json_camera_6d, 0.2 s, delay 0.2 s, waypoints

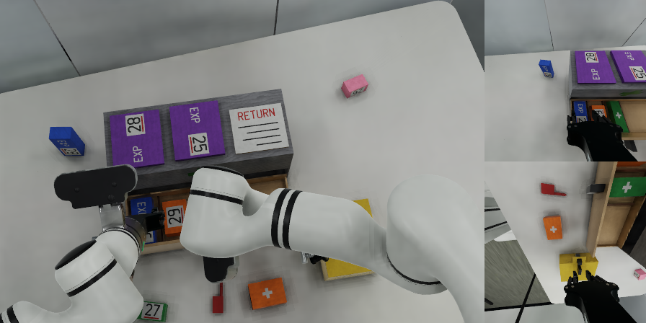R 133 116 824, 50 22 84, -14 -93 33, 26. L -167 89 852, -6 -10 99, 99 -14 5, 46. Camera 900, 0 -33 -94
{"right": {"position": [0.133, 0.116, 0.824], "rotation": [-0.856, 0.286, 0.431, -0.144, -0.932, 0.332], "gripper": 0.026}, "left": {"position": [-0.167, 0.089, 0.852], "rotation": [-0.135, -0.985, -0.107, 0.989, -0.141, 0.050], "gripper": 0.046}}

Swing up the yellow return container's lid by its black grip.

{"right": {"position": [0.137, 0.118, 0.833], "rotation": [-0.856, 0.286, 0.431, -0.144, -0.932, 0.331], "gripper": 0.026}, "left": {"position": [-0.167, 0.089, 0.851], "rotation": [-0.134, -0.985, -0.107, 0.989, -0.140, 0.050], "gripper": 0.047}}
